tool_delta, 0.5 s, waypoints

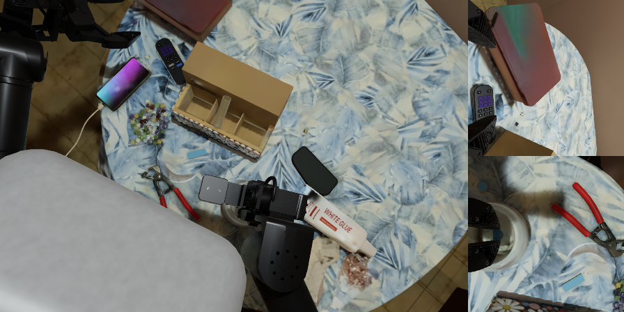R 21 849 44, -21 98 5, 21 -1 98, 15. L -234 777 477, 73 57 37, 45 1 -89, 92. Camera 917, 0 98 18, 100 0 0

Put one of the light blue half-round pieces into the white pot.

R497502507500499499515
